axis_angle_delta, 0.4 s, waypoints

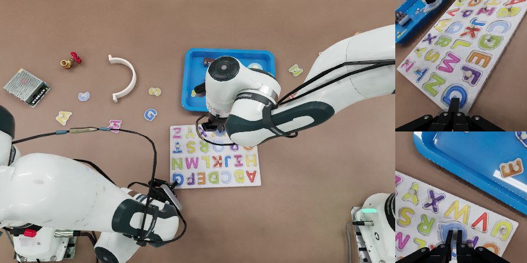R 266 -21 85, 0 -2 -100, 47 -88 2, 9. L 90 133 22, 62 -36 -70, -74 -57 -36, 0. Camera -110 23 1043, 35 3 -93, 1 -100 -3

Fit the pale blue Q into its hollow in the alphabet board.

right position: -4.0 -0.6 -2.6; rotation: 0.07 -0.02 -1.00 19.8; gripper: 0.0
left position: -0.2 0.5 -1.4; rotation: 0.97 0.24 -0.03 1.2; gripper: 0.0
